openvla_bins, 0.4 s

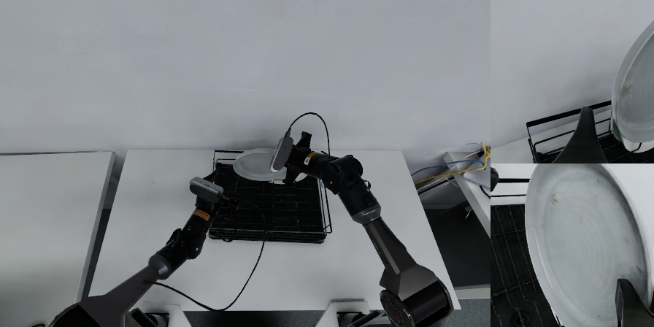R 105 -27 711, -40 -20 89, 36 -93 -5, 10. L -54 39 728, 40 -72 57, 91 37 -18, 57. Camera 909, 2 -50 -87

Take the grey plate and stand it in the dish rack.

153 126 129 124 146 117 0 132 145 109 119 132 140 205
